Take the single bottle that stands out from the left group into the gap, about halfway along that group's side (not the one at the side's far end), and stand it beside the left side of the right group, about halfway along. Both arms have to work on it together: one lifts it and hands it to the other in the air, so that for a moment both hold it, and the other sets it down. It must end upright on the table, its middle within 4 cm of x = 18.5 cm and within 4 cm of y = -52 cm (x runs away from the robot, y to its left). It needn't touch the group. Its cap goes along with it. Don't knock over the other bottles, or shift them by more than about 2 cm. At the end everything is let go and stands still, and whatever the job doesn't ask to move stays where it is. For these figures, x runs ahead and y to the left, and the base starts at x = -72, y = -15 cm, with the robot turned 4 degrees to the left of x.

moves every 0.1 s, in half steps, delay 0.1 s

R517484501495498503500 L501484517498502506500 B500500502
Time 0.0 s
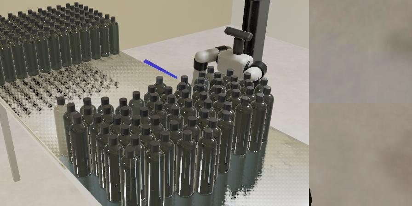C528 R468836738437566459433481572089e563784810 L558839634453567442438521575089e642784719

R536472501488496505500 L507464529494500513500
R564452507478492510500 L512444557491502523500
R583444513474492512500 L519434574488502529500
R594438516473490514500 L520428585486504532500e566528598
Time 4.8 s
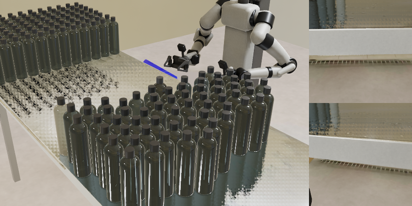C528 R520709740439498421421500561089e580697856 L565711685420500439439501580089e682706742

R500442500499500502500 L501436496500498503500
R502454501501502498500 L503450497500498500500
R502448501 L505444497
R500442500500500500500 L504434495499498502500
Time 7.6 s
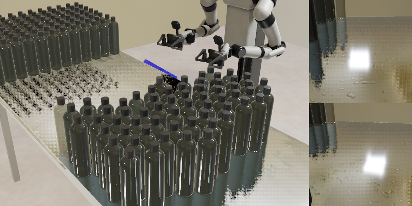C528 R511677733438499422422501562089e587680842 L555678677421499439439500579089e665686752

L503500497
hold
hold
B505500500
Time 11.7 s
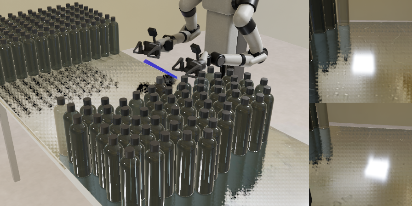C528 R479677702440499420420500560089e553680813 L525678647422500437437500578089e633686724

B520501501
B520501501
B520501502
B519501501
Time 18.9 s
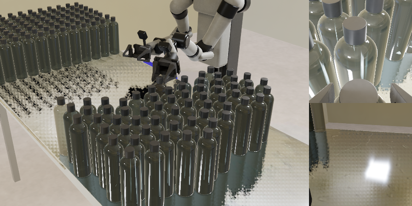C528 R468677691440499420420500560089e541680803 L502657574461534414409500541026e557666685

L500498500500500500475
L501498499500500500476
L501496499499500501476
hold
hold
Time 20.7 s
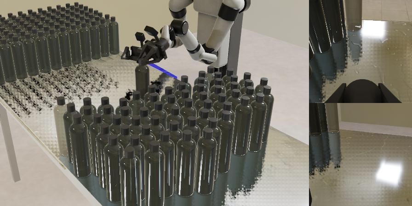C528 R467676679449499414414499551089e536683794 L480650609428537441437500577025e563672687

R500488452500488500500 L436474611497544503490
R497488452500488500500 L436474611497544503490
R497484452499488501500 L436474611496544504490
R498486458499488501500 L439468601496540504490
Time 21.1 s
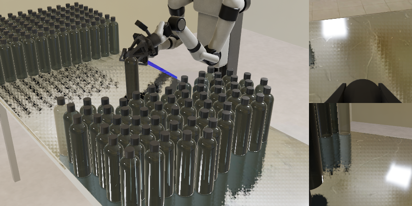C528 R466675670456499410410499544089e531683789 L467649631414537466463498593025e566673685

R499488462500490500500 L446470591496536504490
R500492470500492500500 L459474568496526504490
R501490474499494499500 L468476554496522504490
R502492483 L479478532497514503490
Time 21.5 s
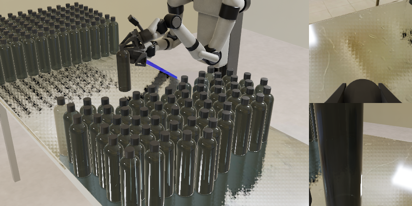C528 R465674665460499408408498540089e527683785 L459648645408537484482498598025e566671684

R503492487499496499500 L486476522497508503490
R502496494e487492502 L491476513496504504490
R504496496e489492503 L494478510
R503496497 L495478506
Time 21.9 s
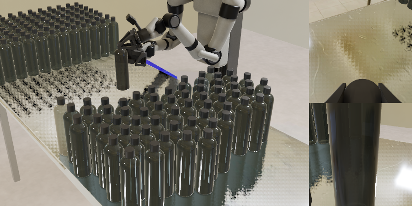C528 R466674663462499407407499538089e526682784 L458648647408537486485499599025e566671683

L496480504
L496480504
L498480506
R500496500 L499486504
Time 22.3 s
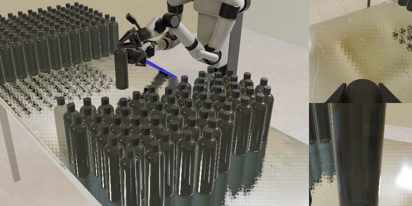C528 R466674663462499407407499538089e525682784 L457647648408536487486499599025e566671683

R500496500 L499488501
L500492500
L500494500
L500496500
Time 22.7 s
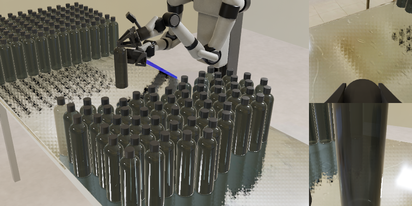C528 R466674663462499407407499538089e525682783 L457646648407535487486500599025e565670683

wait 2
R496498486
R490498472
R480496450
R475488435
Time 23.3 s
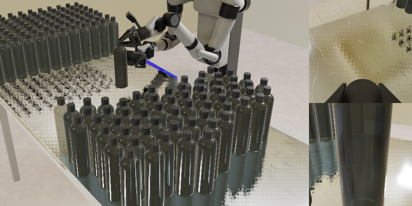C528 R464676658463501407407500537089e523682779 L457645648407535487486500599025e565670683

R476486436
R480484445
R485488457
R490490467
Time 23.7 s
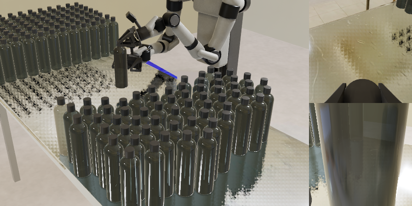C528 R460675648462500408408500538089e519681769 L457645648407535487486500599025e565670683

R495490479
R498492487
R501494493500498503460
R501496496500498503460
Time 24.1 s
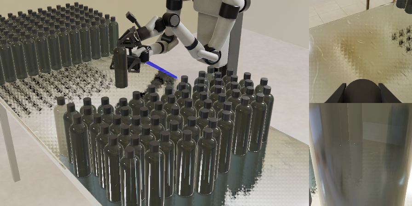C528 R458674645462500408408500538076e518680766 L457645648407535487486500599025e565671683

R503496497499498501460
R503496497500498500460
R504496498500498500460
R504496498500498500460
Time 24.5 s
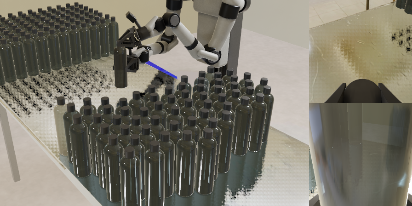C528 R458674645462499408408499538057e518680766 L457645648407535487486500599025e565671683

hold
hold
hold
hold
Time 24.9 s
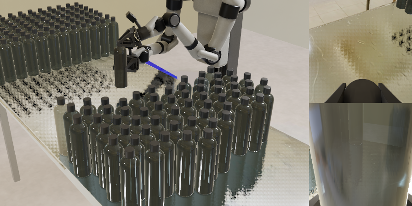C528 R458674645462499407407499538056e518680766 L457645648407535487486500599025e565670683

L500498500501500499536
L501498499501500499536
L501500499500500500533
R496482499 L501512499501500496512
R494476498496502504490 L501514499
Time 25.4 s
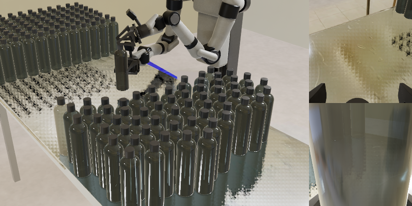C528 R459677645463502407407500537056e519680766 L457642648406533487486500599060e565670683

R496478499 L501512499
R497486500 L501508499
R497492500 L501506499
R497494500 L520496499
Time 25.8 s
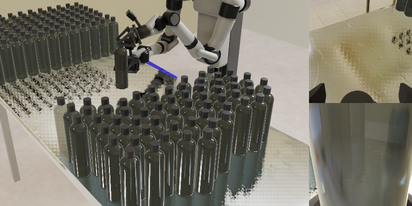C528 R459675645463500407407499537056e518680766 L457644648407534487486500599060e566670682

R497496500 L540488498
R485498514500506500490 L561476495
R473498527500512500490 L570474490
R452502554500524500490 L566480492
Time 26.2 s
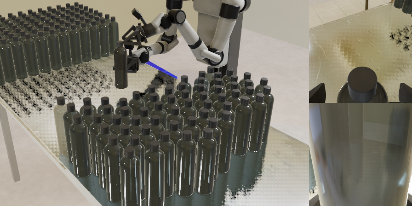C528 R457674646460499408408499540056e519681767 L467641648407535488487500599060e570672680

R433512572501532499490 L555484495
R420518590503540497490 L541488496
R414520597503544497490 L530490497
R410516602501546499490e542516492 L514494499
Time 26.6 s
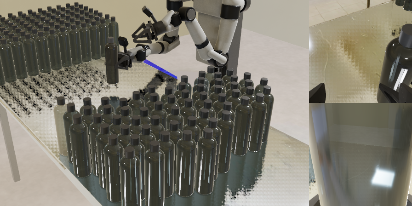C528 R442675662437499422422500563056e523682768 L475639647407535487487500599060e574673678

R411514600501544499490e545518476 L507496498
R415512596501544496490 L503496500
R415510596501544496490 L503496500
R409512599501544499490e517500451 L501494499e508496491
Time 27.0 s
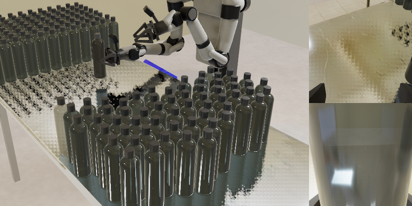C528 R424676682416499446446500584056e528684763 L476639647407535487487500599060e575673678

R409512599503544500490e513496437 L501494499e509496490
R413510591499544499490 L502496494
R414510587499542499490 L501494496
R418502583500540500490 L499494499
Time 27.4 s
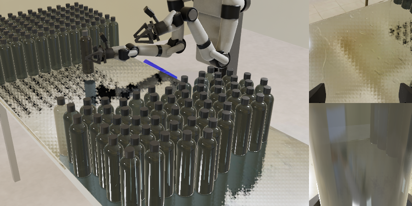C528 R406680702403500475475500597056e527683753 L476639647407535488487499599060e576673677

R422500581501538501490e472466435 L500494500
R437502562500530500490e476464431 L500496500
R450506544499522499490
R464510519500512500490
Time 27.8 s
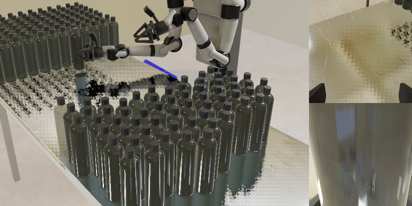C528 R393682718400500498498500600056e522677744 L476639647407535488487499599060e576673677

R470510524501512501490e477470469
R484514515501506501490e492476466 Le509494490
R496518499 Le511494488
R500514482
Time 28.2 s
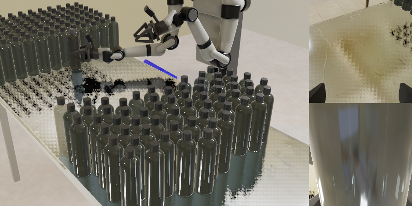C528 R389685723400500506506500600056e518673739 L476638648407534488487499599060e576673676

R498508490
R497506495e502482470
R497508497e505478464
R501506493
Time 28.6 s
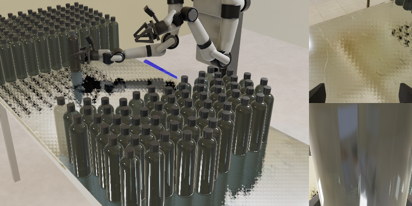C528 R389686723400499506506500600056e519672736 L476639647407535488487499599060e577673675

R500508484
R500506494
R498506496
R498506496
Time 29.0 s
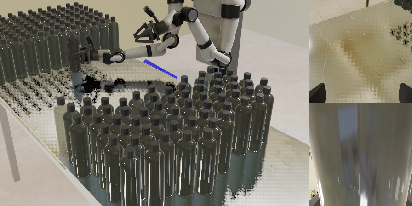C528 R389686722400499505505500600056e519670734 L476639647407535488487499599060e577672675

R500506497
R500508497
R501506499
hold
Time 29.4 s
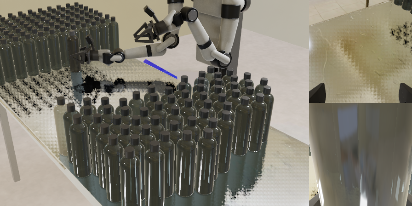C528 R389686721400499504504500600056e519670734 L476639647407535488487499599060e577672675

R501504499
R501504499
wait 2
R501500501500500500520
R501500501500500500520
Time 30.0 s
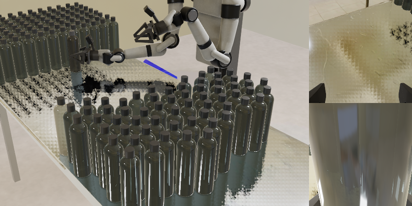C528 R389686721400499504504500600057e519670734 L476639647407535488487499599060e577672675

R500502500500500500519
hold
hold
R500496506
